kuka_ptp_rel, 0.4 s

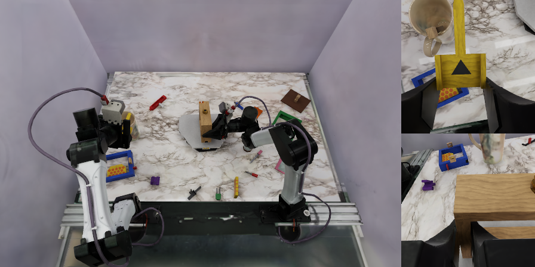R joints 25 114 50 66 -69 10, 311 18 125, -7 100 1, 98 7 -17, 12. L joints 16 52 65 -57 20 18, 234 325 240, 73 -14 -67, -19 -98 0, 56. Camera -162 46 951, 50 -1 -87, -1 -100 1

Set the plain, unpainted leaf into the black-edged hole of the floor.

R: PTP_REL {A1 0.26, A2 0.57, A3 -1.06, A4 1.73, A5 0.27, A6 -1.88}
R: GRIP(0.0)
L: GRIP(45.4)
